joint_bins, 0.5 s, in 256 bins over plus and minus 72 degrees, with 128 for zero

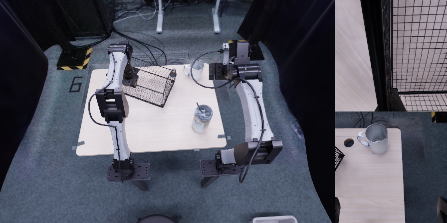R joints 0 76 89 -59 0 0, 348 -227 327, 70 0 -72, 1 -100 0, 97. L joints -4 123 124 -90 5 -70, 411 191 170, 1 -8 -100, 92 -40 4, 3. Camera -196 25 949, 49 0 -87, -5 -100 -2

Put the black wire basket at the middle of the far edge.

128 128 128 128 128 128 255 119 151 159 127 126 95 0
